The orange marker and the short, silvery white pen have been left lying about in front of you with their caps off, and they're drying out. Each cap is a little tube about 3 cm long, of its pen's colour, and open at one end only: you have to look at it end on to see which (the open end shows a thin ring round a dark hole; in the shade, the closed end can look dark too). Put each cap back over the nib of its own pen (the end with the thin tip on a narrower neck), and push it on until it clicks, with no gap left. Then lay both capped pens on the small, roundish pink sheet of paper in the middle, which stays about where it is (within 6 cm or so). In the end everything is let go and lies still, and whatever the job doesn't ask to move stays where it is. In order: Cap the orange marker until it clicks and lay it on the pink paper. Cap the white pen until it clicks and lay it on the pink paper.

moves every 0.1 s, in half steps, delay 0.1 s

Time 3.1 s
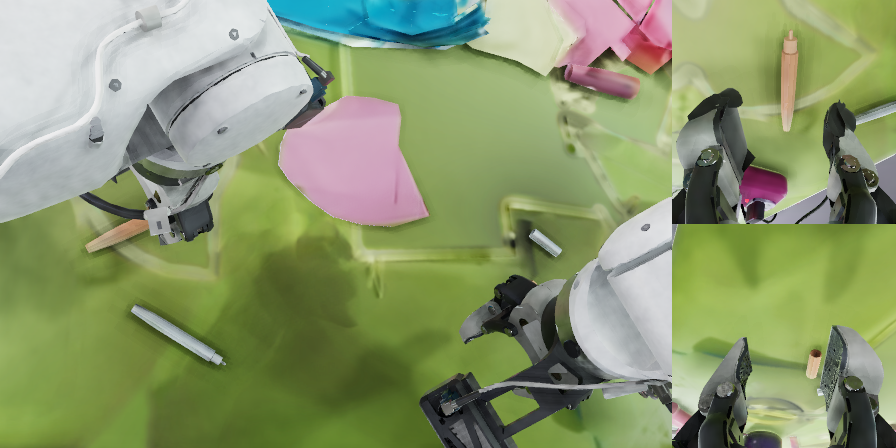C567 R585666278499600500445499583053e660582266 L513666304501600500558499418052e448589262

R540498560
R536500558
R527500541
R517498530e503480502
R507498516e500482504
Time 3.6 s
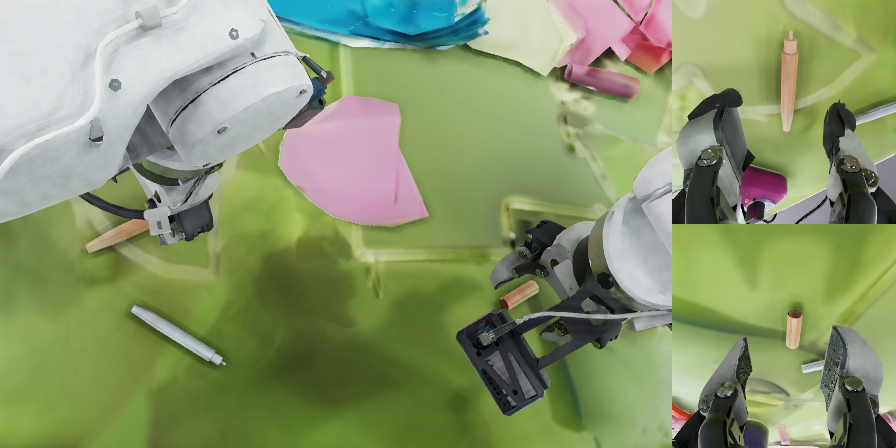C567 R592666289499600500445499583053e662577266 L513666304501600500558499418052e448589262

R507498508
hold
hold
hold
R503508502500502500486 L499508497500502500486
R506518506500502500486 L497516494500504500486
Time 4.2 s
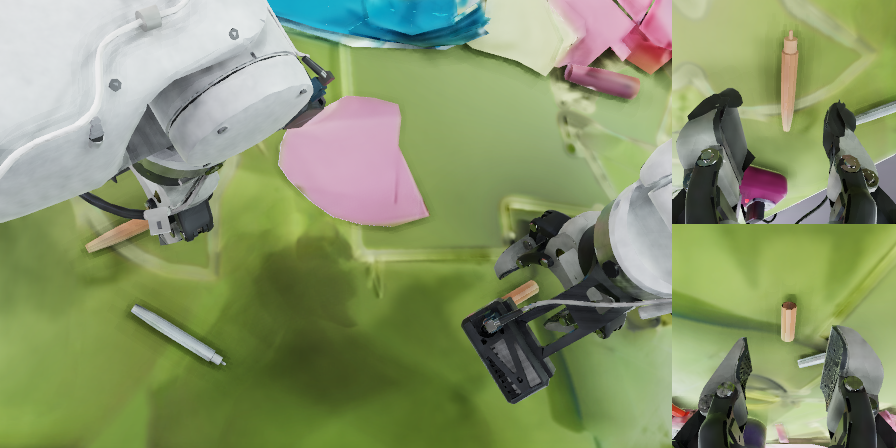C567 R593666291500600501445499584050e662575266 L513666304501600500558499418049e448589262

R510534506498504499492 L494532490499506502492
R511546504498506499500 L494544490499506502500e501488507
R507540499 L495538493e500482512
R502528497e492496507 L491522500
R499516497499500502489e491486511 L496510502502500501489
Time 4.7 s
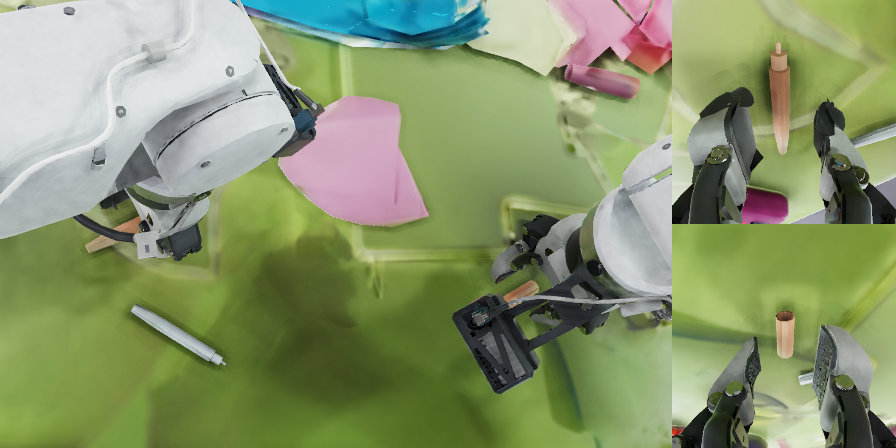C567 R595674293500600501448499585039e661578266 L512673302501600500555499416039e448588263

R503506502500500500489 L500506500500500500489
R503502502501500498465 L501504498500500500465e500482512
R502502501501500498470 L499502497500500500471e499478513
R500502500500500500484 L495498501501502503485
R500502500500500500490 L497500501500502500490
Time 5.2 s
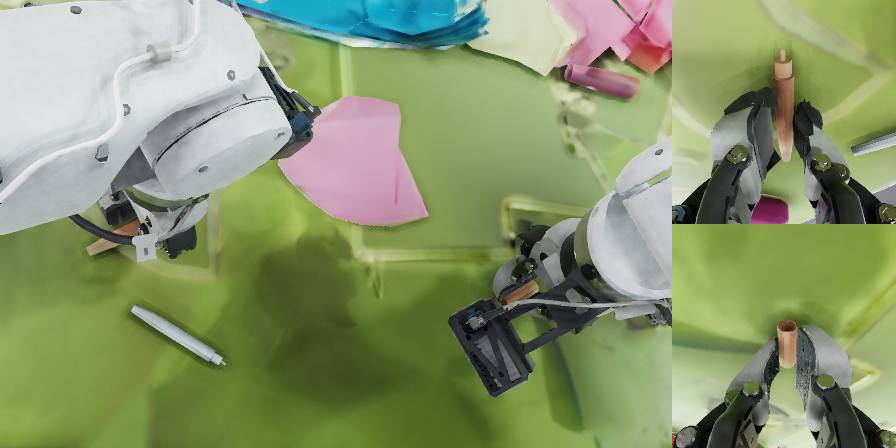C567 R595675292499600501448499585012e660577267 L512675303501600500555499416010e448586264

R500502500500500500490e497492505 L498500499500500500490
R500500500500500500490e497492505 L499500502500500500490
hold
hold
hold
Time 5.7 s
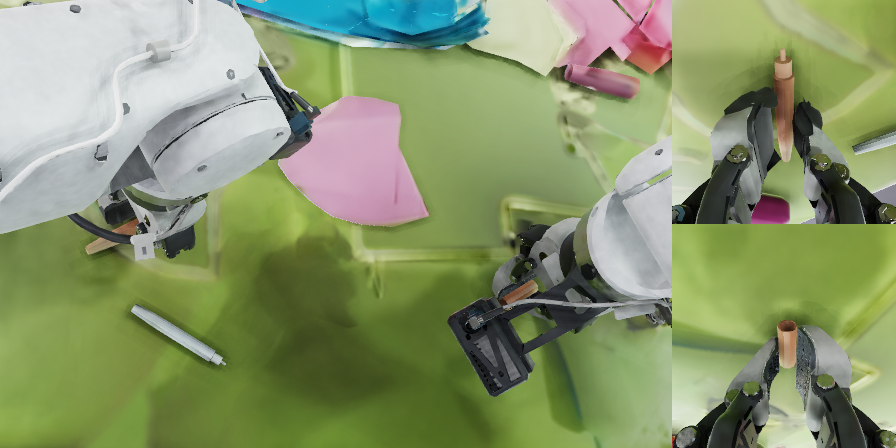C567 R594675293499600501447499585012e660576268 L512675303501600500554499416010e448586264

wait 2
R500494500 L501494498
R499488502501498503490 L501488498499498497490
R486476517506490510490 L514478499494492490490
R474468529511486518490 L526468503491486483490
R455460550516478528490 L545460510487478474490e497484505
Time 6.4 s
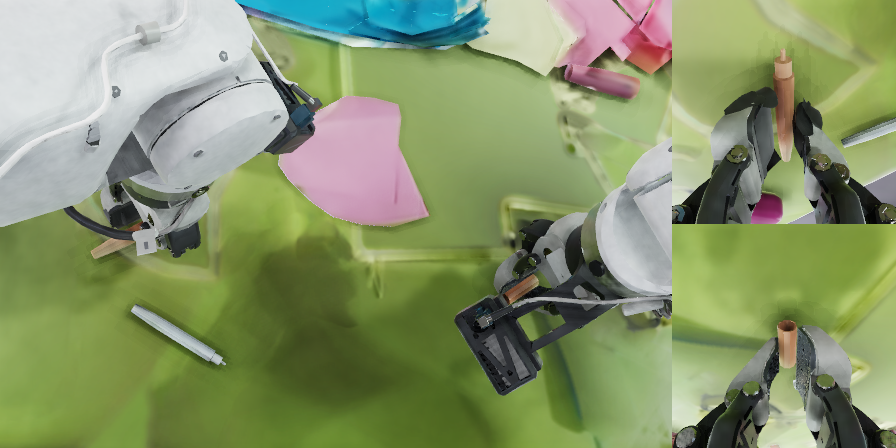C567 R593672294495600503444495583012e661575267 L514672302506600496557493418010e448585264

R443456564521472535490e514480492 L559458510482470467490e498488503
R430458582530468540490e506482497 L571460513473464462490
R427460596536464541490 L584464511465460457490
R424466593536466539490 L590470512464464459490
R423472587537470535490 L589476509464468463490
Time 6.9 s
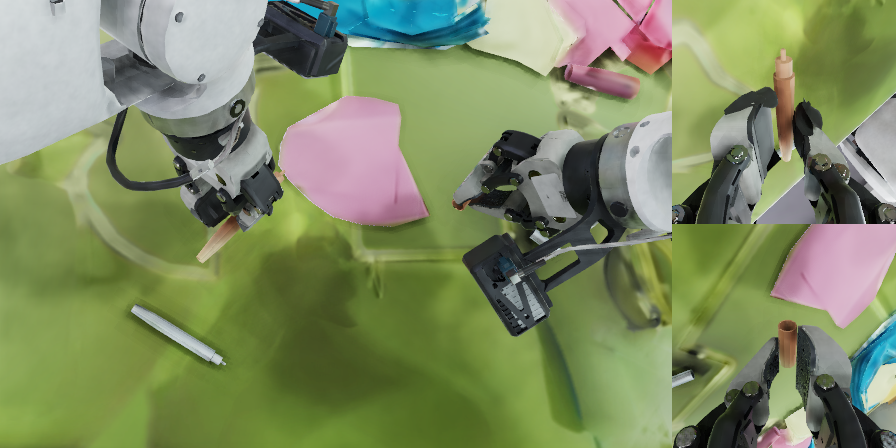C567 R575662314458588521432454557012e663573265 L533662303542588479569454445010e450586265

R429482563533476528490 L576484511468476471490
R442490545525482521490 L562492512473482478490
R458498522515488513490 L543498513485488487490
R470504508508494507490 L529502510492494493490
R481504496502496504490 L516500509
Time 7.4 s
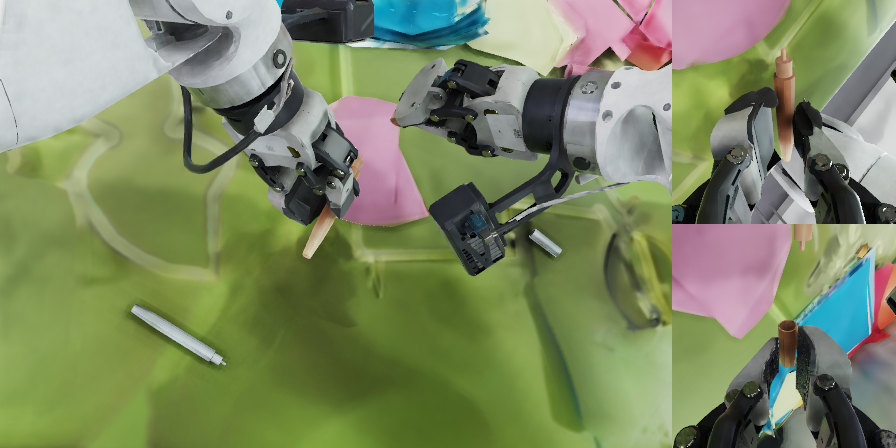C567 R561658328437571531436430532012e659576269 L549659305563572471565430470010e458593268

R490500494 L509500508
R494498494 L504498505
R496498495 L503496502
R496498495 L503496499
R497498498
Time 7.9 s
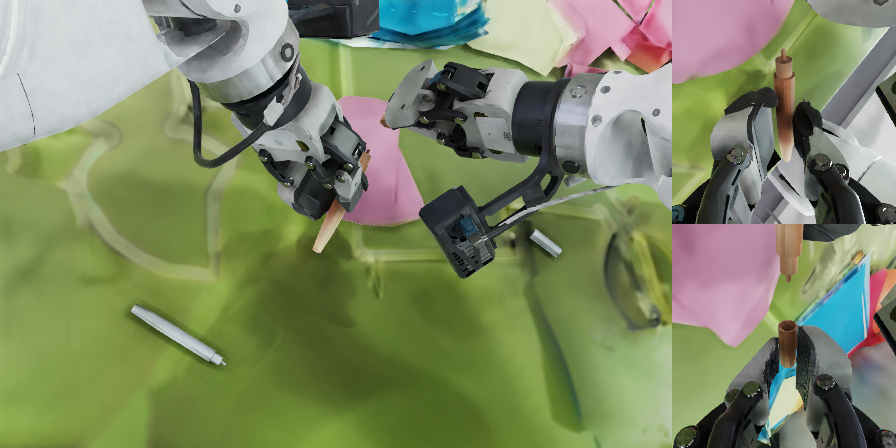C567 R559659327436570531437429531012e658577269 L551659306564571471564429471010e460594268

R497498498
R497498498
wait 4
R499500495
R496500491
R499500495
hold
hold
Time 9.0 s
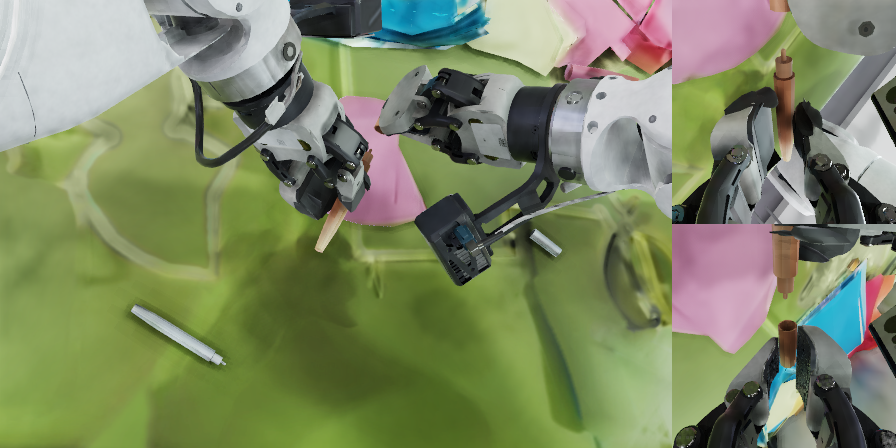C567 R558659326435570530437429530012e658577269 L551659306564571471564429471010e460594268

hold
hold
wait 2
R499502497
R499504495
R496504491
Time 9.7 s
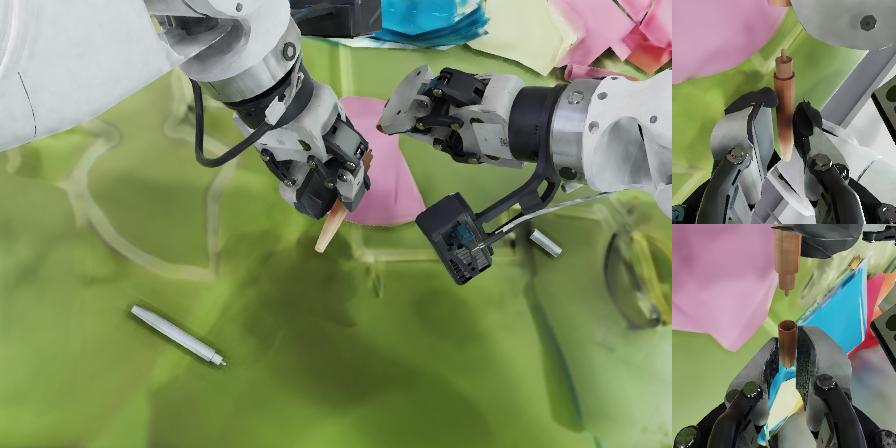C567 R558659326436570531437429530012e658577269 L551659306564571471564429471010e460594268

R496502491
R495500488 L501500503
R494502487 L501500505
R494502487 L501502505
R494500487 L502502508
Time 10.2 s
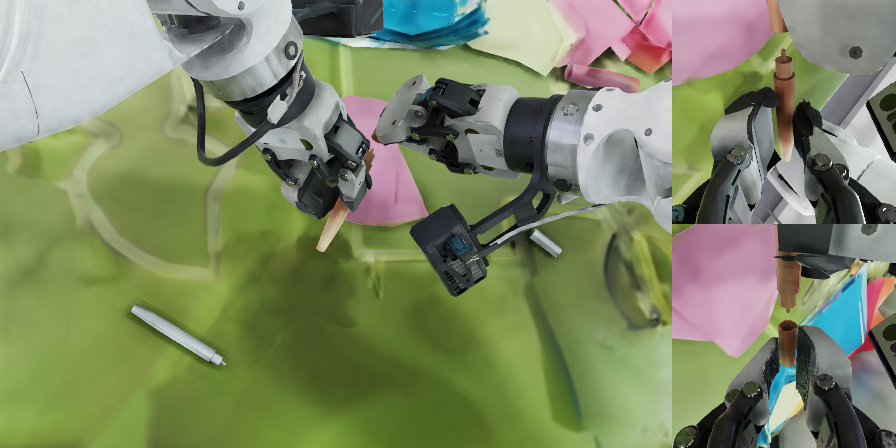C567 R557659324436570531437429530012e658578269 L551659307564570470564429471010e460594269

R494500487 L503500511e506488513
R494500487 L502500513e508486514
R494502487 L504502514
R490502481 L505502515
R494502487 L503502511
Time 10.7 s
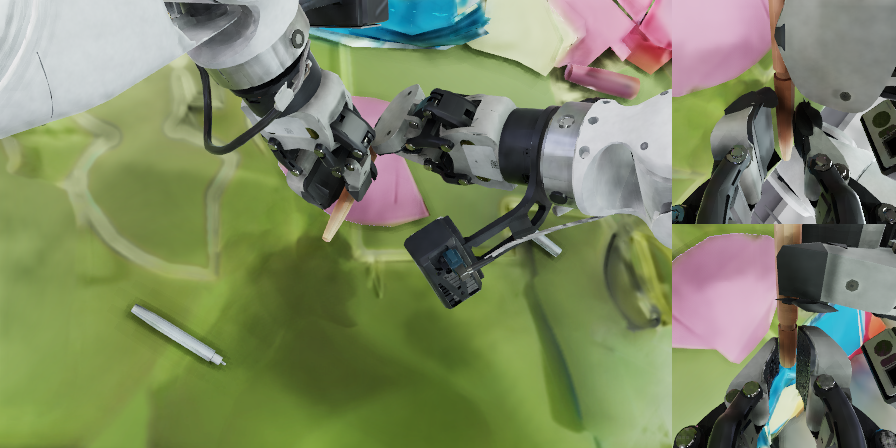C567 R556659321436570531437429530012e659578268 L552659309565570470564429471010e462592271

R493502484 L502500513
R489500480 L504500516
R486500476 L505500519
R482500471 L505500524
R476500466496494502490 L506498526
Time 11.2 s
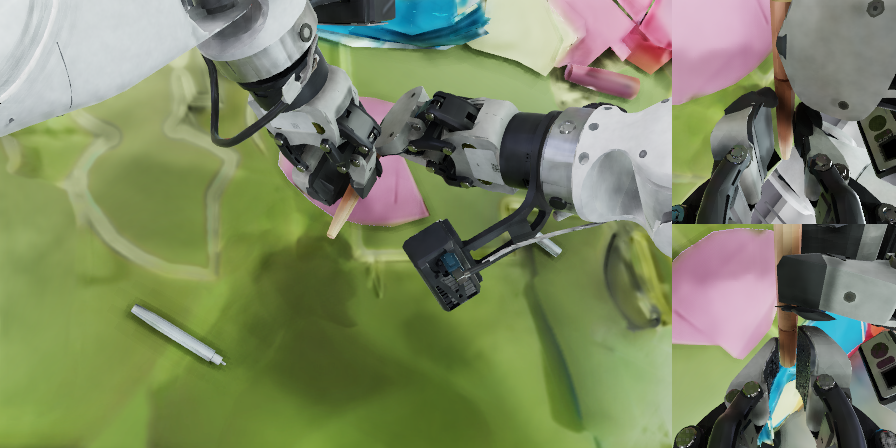C567 R557659322438570534437429531012e659578268 L553659310564570468564429471010e464593272

R500500500500500500490 L500500500500500500490
R500500500 L500500500
R498500496
L500500504
R499500502 L499500502
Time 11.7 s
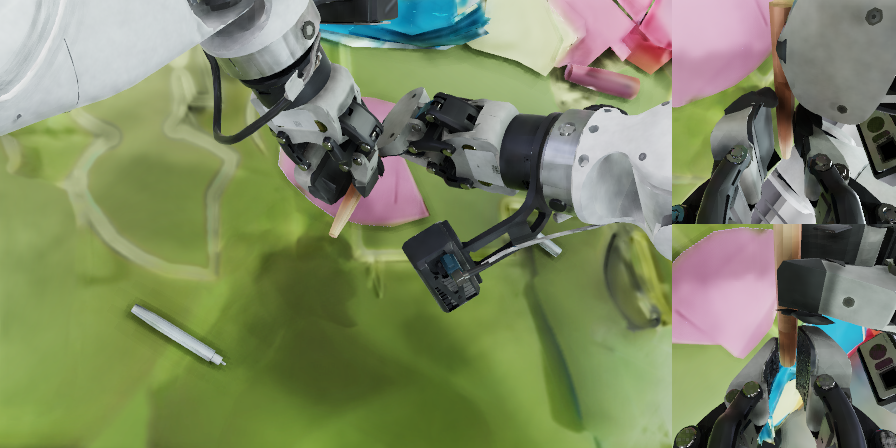C567 R557659321438571534437429531012e659578268 L554659310564570468564429471010e465593272

R500500504 L498500499
hold
hold
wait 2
R502500501501502498528
R503500502501502498528
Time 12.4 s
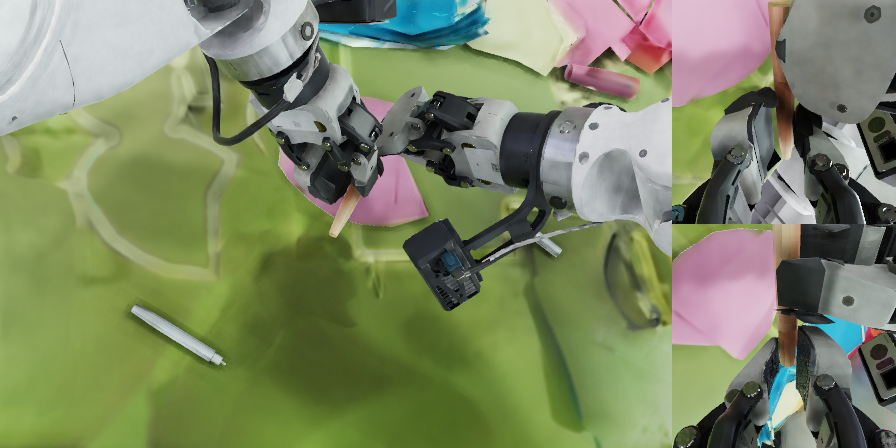C567 R557659322438570534437429531014e659578268 L554659310564570468564429471010e465593272

R507492495500500500521
R512486491500500500505
R534476489493502496500 L498502499502504501490
R552470490488504493500 L498504499505506503490
R577462498476508486500 L500508504518514505490e502480513
